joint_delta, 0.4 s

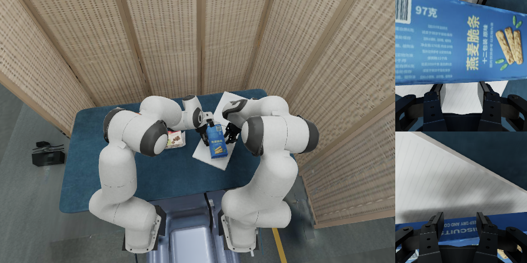R joints -12 16 9 -137 29 138 13, 449 -216 58, -16 38 -91, -99 -10 13, 42. L joints -18 27 -13 -121 -28 137 27, 431 -93 63, -30 -31 -90, -93 -12 35, 42. Camera -118 -22 1135, 50 -1 -87, -1 -100 1

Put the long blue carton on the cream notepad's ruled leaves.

R502521503508498502488501 L491528498522503514495501
